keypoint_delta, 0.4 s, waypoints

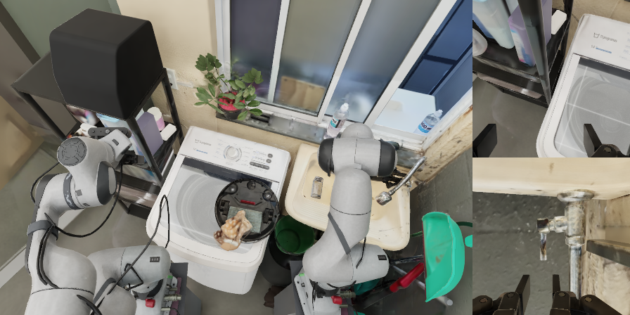R 785 1124 600, 99 10 -13, 13 2 99, 26. L -387 844 516, -1 88 47, 100 1 2, 88. Camera 1438, 0 85 53, 100 -1 0

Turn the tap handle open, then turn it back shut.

R545514484505499511499500521 L500500500505500500496500500
